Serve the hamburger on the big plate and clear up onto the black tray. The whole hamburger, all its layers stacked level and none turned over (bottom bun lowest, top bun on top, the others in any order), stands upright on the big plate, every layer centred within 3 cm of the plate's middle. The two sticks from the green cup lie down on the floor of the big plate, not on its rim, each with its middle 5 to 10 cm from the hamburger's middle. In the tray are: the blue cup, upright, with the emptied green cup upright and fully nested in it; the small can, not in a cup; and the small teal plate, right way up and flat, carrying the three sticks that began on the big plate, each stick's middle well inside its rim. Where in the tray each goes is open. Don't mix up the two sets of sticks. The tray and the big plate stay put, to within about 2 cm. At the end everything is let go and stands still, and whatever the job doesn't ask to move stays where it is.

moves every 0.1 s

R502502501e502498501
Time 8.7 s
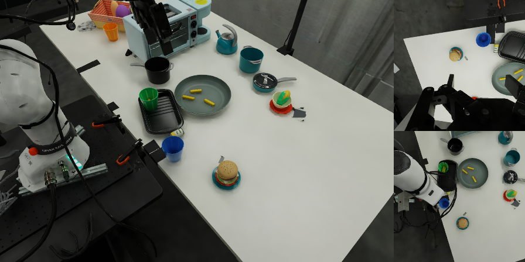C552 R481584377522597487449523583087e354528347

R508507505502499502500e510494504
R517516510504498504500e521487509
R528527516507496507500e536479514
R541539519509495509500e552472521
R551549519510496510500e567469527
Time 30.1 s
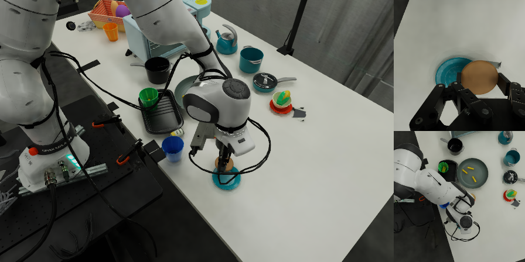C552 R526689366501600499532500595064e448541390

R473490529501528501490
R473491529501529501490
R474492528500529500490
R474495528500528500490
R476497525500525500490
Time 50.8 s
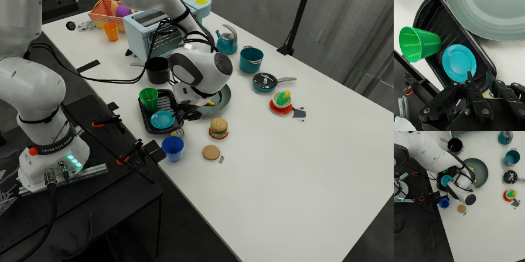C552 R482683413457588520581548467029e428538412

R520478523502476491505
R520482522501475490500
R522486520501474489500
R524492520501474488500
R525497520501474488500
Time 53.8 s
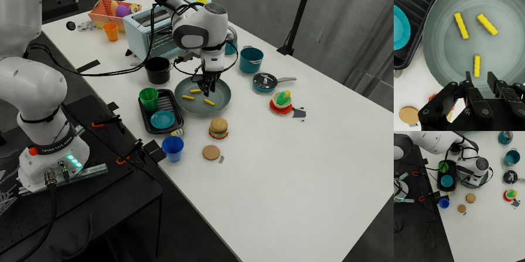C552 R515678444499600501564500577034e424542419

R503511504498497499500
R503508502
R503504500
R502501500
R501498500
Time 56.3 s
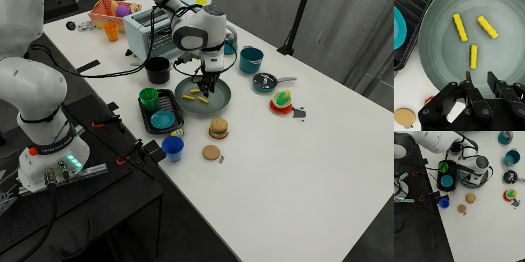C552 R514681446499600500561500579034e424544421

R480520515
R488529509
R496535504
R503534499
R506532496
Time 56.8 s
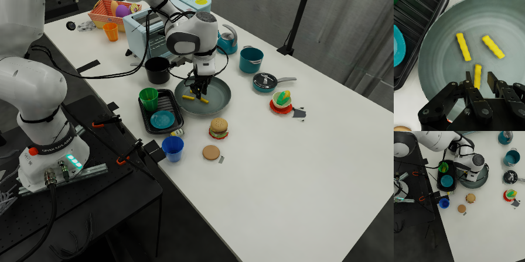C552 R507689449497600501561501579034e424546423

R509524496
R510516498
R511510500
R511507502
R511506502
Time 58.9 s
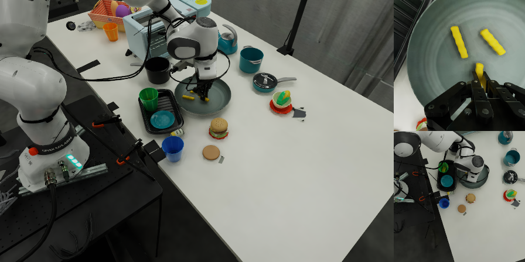C552 R509691449501600502561498579011e425548424

R466468476
R459471471498503502490
R454474469499503502490
R453475468499503501490
R452478467499503501490
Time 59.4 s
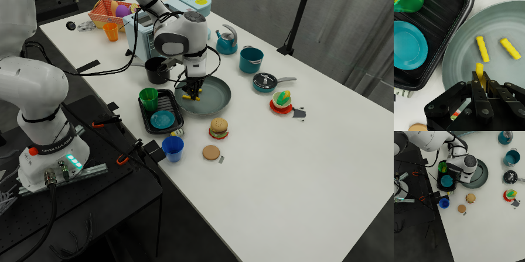C552 R498684442500600500562500578011e417538418

R452479467499503501490
R452483468499504501490
R452486468500504501490
R452492469500503501490
R452497470500503501490
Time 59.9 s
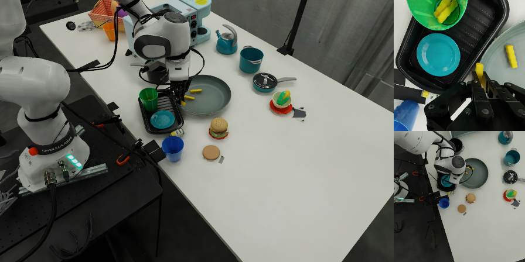C552 R484681432499600499564501577011e411529409

R453503471500503501490
R457506473500503501490
R466506479
R472507484501503500490
R478508490502503500490
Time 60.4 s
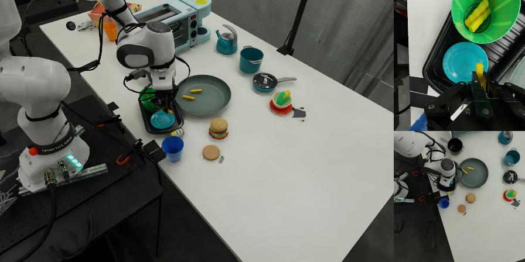C552 R471684423499600498566502575011e409526405

R481508492
R485508492
R489506491
R494504493
R497505494
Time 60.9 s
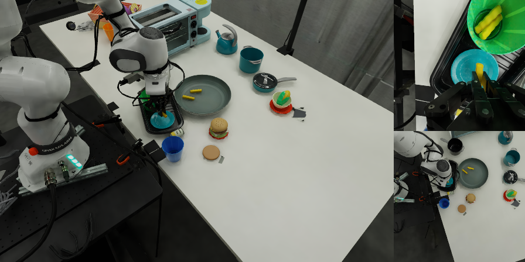C552 R467687422499600499567502574011e410526405

R499506496
R500508496
R501510496
R502509497
R503507498
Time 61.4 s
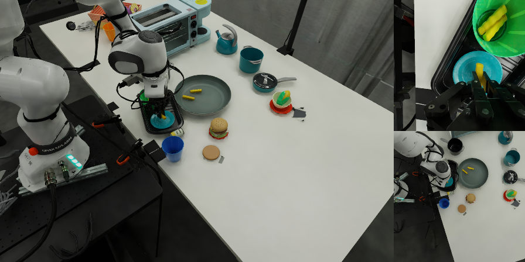C552 R465689421498600500567501574011e411527406

R504504499
R504503499
R504502499
R504502499
R504501499
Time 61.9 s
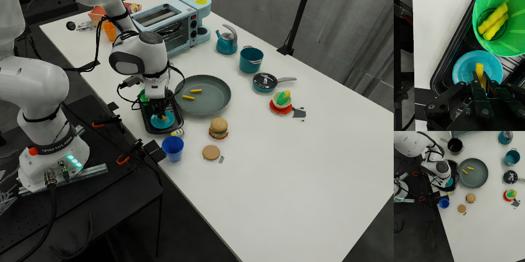C552 R466690421499600500567501574011e412528407

R503501499
hold
hold
hold
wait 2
R499505501
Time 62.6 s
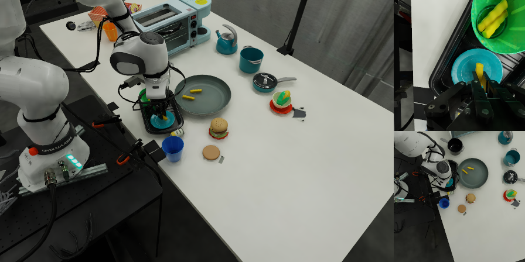C552 R467690421499600499567501574011e412528408

R500511501
R501510500
R502508499
R503504499499500500514
R502501500499500499508
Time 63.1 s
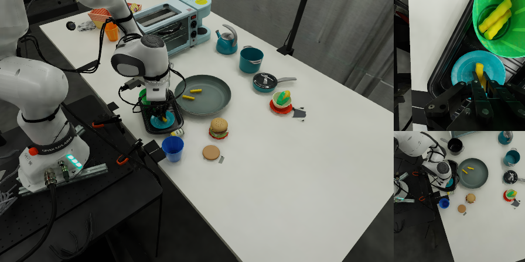C552 R466693421498600499567502574016e413530410

R502500500500500499508
hold
hold
hold
hold
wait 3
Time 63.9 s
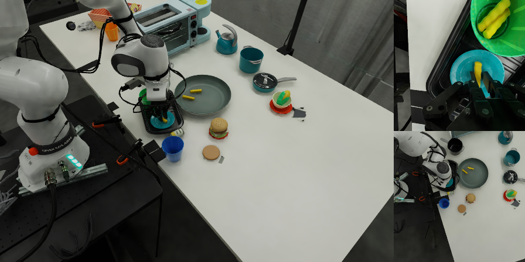C552 R467693421499600499567501574019e413530410

R499491500500499500515
R499483501500499500515
R506474509500496500512
R510466518501494501500
R510465526502492503500
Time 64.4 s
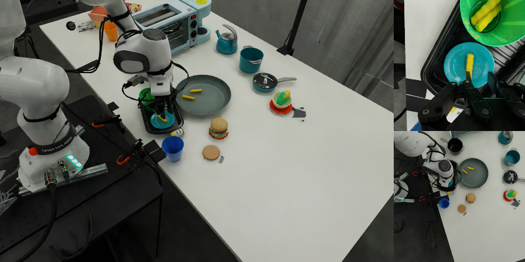C552 R471689422502600498563501577034e412529408

R512467530502491503500
R515473532501490503500
R517480533500490503500
R519488533500489503500
R522493533499489502500
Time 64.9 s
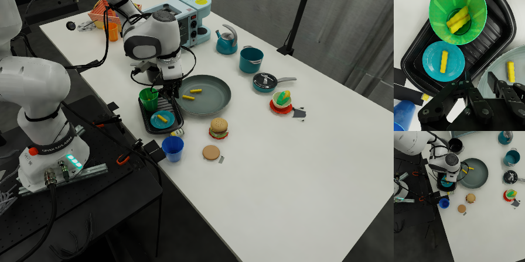C552 R479679436501600502551497586034e410526405

R525499531498488502500
R525503528497488502500
R520506520497490502500
R517506516497491502500
R514506514497493502500
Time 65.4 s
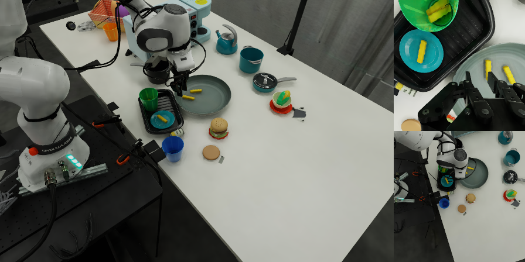C552 R487679445502600502540497592034e412530411

R511504514498494502500
R510503513498495503500
R508502511498495503500
R505501507498496503500
R504501506499497502500
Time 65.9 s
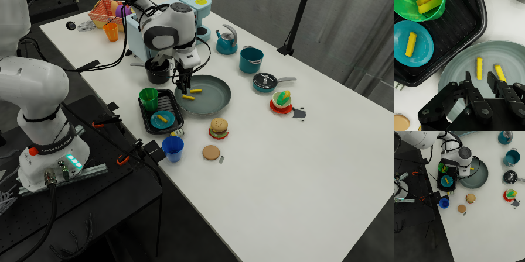C552 R491680450502600502534498594034e414533414

R504501506499497502500
R504501507499497502500
R504501507499497502500
R502501505498498503500
R500501503498498503500
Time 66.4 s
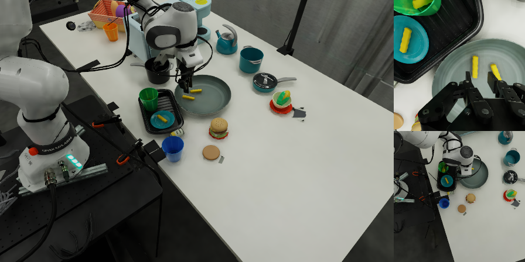C552 R493680452502600502532498595034e415535415

R499500501498499503500
hold
hold
hold
hold
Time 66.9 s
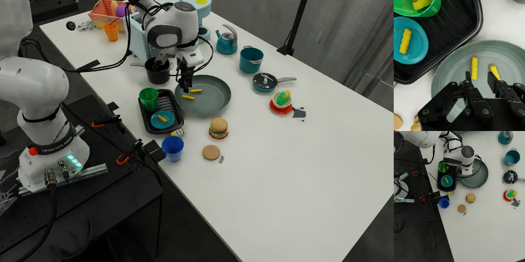C552 R492680452500600501531499595034e415535416

hold
R501499498
hold
hold
hold
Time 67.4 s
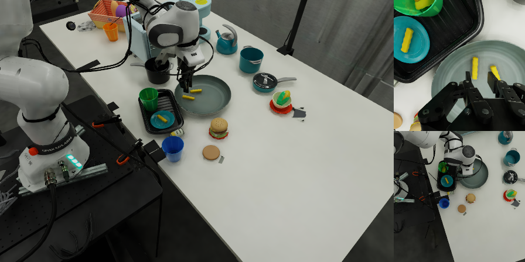C552 R492680452499600500530500595034e415535416

hold
hold
hold
hold
hold
hold
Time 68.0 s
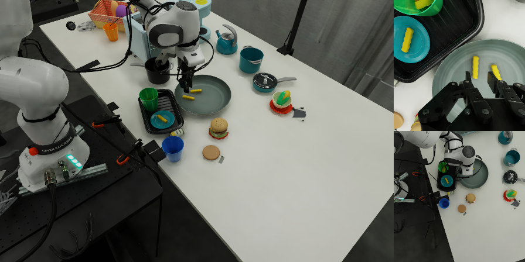C552 R493680452499600500531500595034e416536416

R501510503500498500500
R503521505500496500500
R503531505500496500500
R502539505501497500500
R503537503502498499500
R503532502503498498500
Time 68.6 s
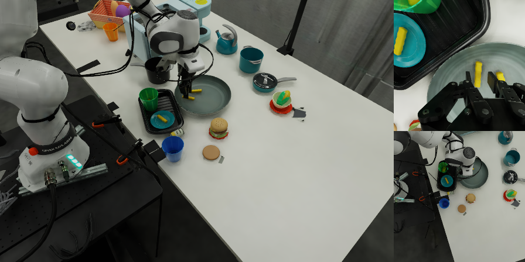C552 R492688452498600498529503596034e418540421

R504521502503498498500
R504511504503498498500
R504505505503499498500
R504502506504499499500
R503501505504499499500
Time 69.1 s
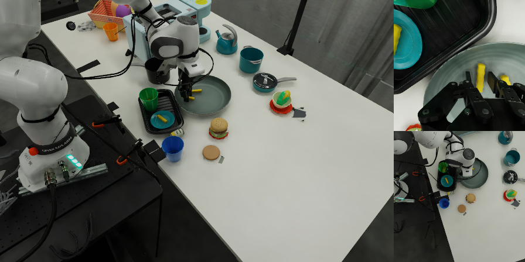C552 R492693452498600498529503596034e420543423

R503502504504499499500
R502502502503499499466
R501501501502499499466
R500500500501500499469
R499500500500500500479
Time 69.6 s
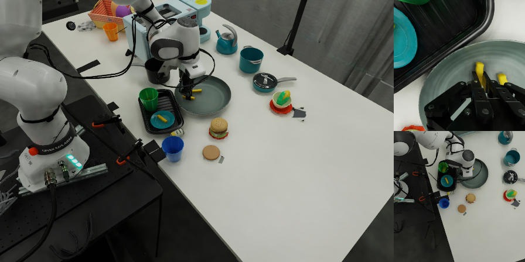C552 R493694452500600501528499596011e421543422

R498499500500500500489
R498499499500500500489
R498499499500500500489
R498499499
R498499499
R498499499
R498499499
R497489498
R496480497
R492469492500504500490
R488461486499507500490
R481460477499511501490
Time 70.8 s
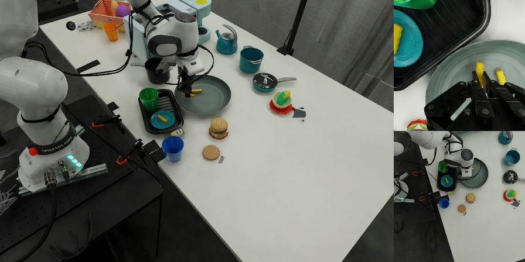C552 R492688451501600502531498595011e418539419

R474463471499514502490
R467472465499516503490
R464479462499517502490
R464487461499517502490
R465491461499517501490
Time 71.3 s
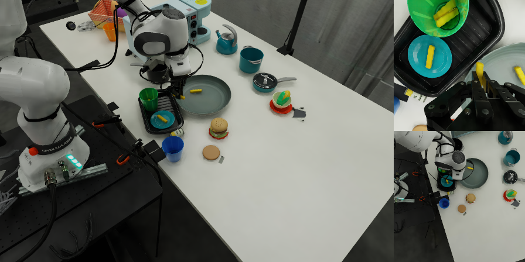C552 R482681439500600501548499588011e412529409

R468498463499517500490
R471503468500516500490
R478504476500513500490
R483506482500511500490
R488507488501509500490
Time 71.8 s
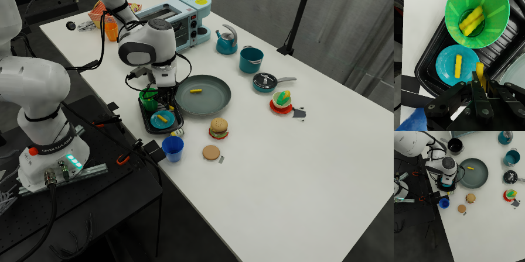C552 R473683427499600500561501579011e410526404

R491508493501508499490
R493508495501506499490
R497508495500505499490
R501505496500503500490
R504506498
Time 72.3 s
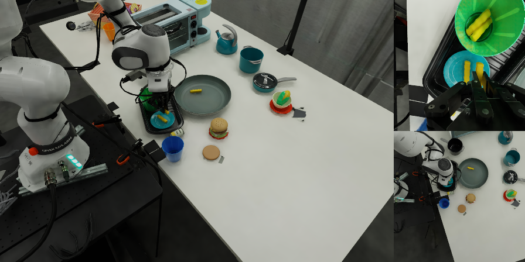C552 R468686425499600501566500575011e410526405

R506508499
R507510500
R508512501
R509510502
R510507503
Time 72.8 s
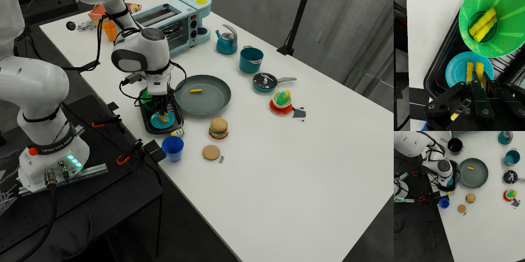C552 R468688424499600501566500575011e411527406

R511505504
R510503504
R510503504
R510503504
R509503503
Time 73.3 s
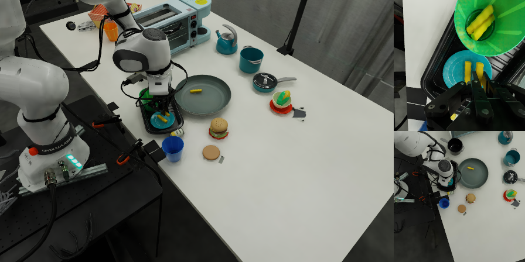C552 R469689425499600501566500575011e412528407

R506503502
R502502501
hold
R498500501
R497499501
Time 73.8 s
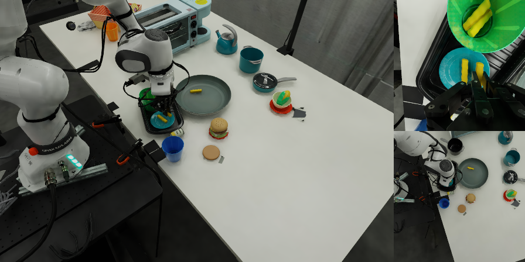C552 R471690425500600500566500575011e413529409

R497499501
R497499501
R497499501
R498498501
R498498501
R499498501
R499498501
R500503501
R501509501
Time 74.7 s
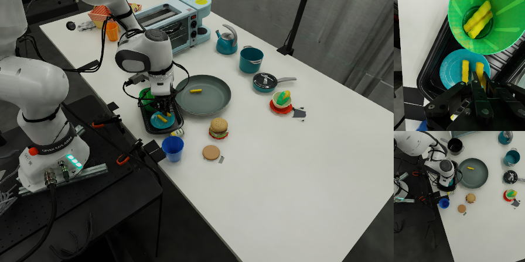C552 R470690425499600500567500575011e413529409

R501509501
R503508499
R505507497499500499514
R505506497499500499508
R504505497499500499508
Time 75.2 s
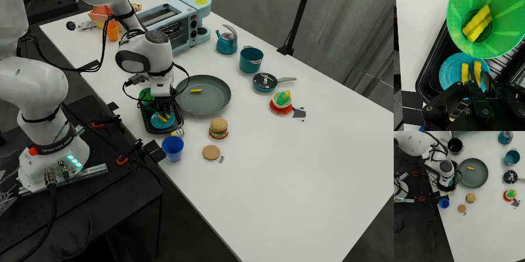C552 R470691426498600502567500574019e414530410

R504505497
R503503498
R503502498
R502502499
R502501499
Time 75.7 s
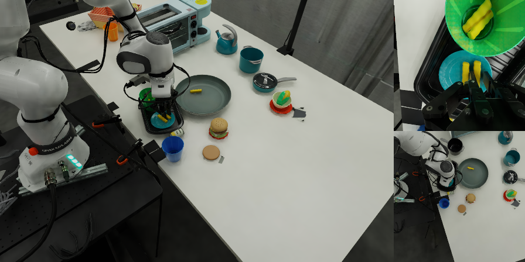C552 R470692425499600501567500574019e414531411

hold
hold
R500489501500499500515
R499479502500498500515
R505469509500493500513
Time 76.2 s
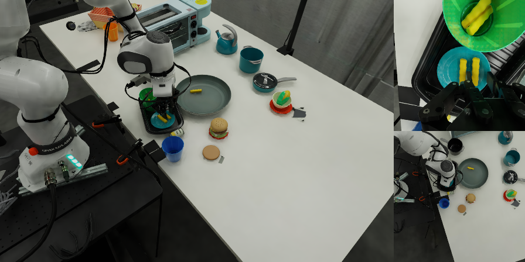C552 R473691425501600499565500576033e414531411

R507462517501489501500
R508464525502486502500
R510468529502483503500
R514477531501482504500
R517485532500480503500
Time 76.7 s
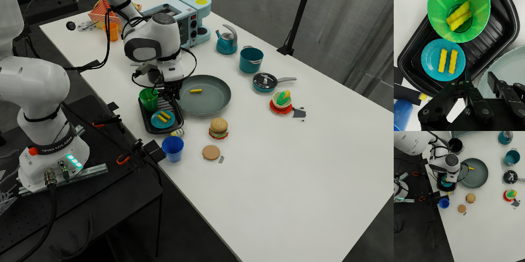C552 R480681436502600502548497587034e411527406

R521492532499478503500
R524497530498477503500
R526502529497477502500
R527505529496477502500
R527507530496477502500
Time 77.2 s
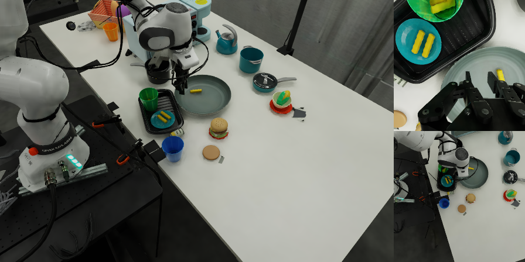C552 R489678449502600503523496597034e414531411

R525507529496479502500
R520506521497483502500
R517505517497486502500
R514503513497487502500
R512502512497488502500
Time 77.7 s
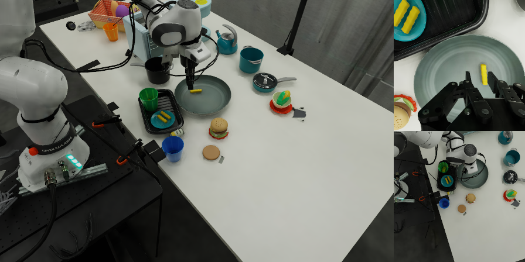C552 R496680457502600503503497600034e418537416

R510501511497490502500
R507500508497492502500
R505500505497494502500
R504500503497494502500
R504499503497494502500
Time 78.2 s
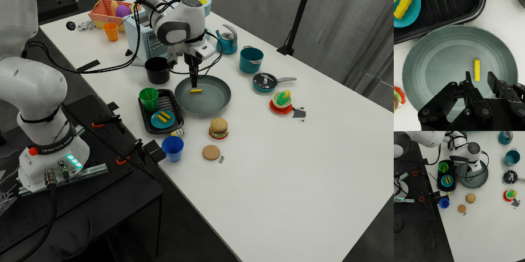C552 R499681461502600503495498600034e420539418

R504499504498494502500
R504499504498494502500
R503499502498496502500
R501499499497497502500
R499499497497498502500
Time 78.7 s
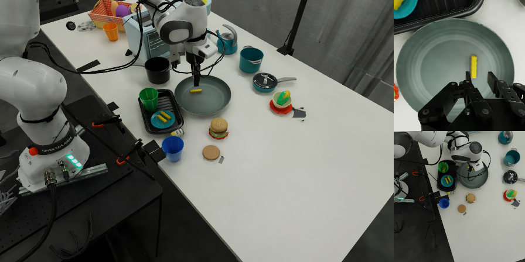C552 R501681463502600503491497600034e421540419

R498498497497498502500
R498498497497498502500
R498498497497498502500
R499498497
R500498497
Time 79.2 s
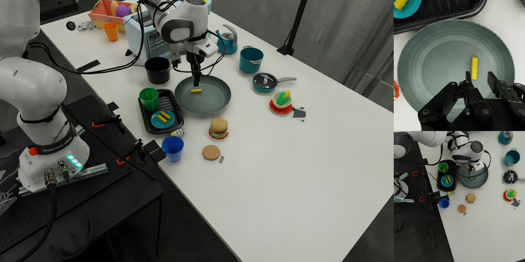C552 R501681463500600501488499599034e421540419

R500499498
hold
hold
hold
R501509502500500500500
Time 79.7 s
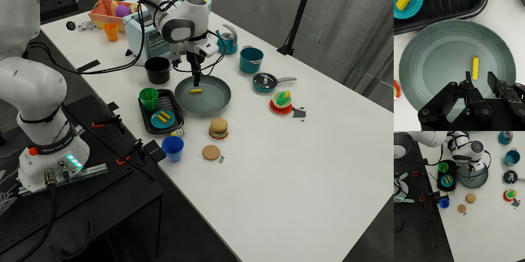C552 R501681463500600500489500599034e422541419

R503519504500498500500
R503529505
R503537505
R503536504
R503532503502499499500
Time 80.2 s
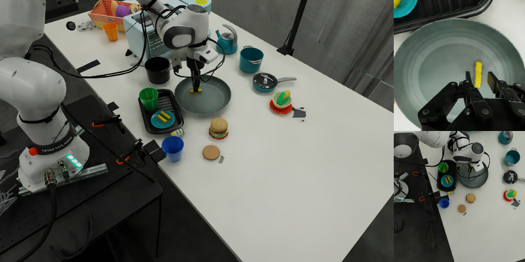C552 R500690462498600498488502599034e424545423

R503521504503499498500
R504512505504498498500
R504505506504498498500
R504502506504498499500
R503501506504499499500
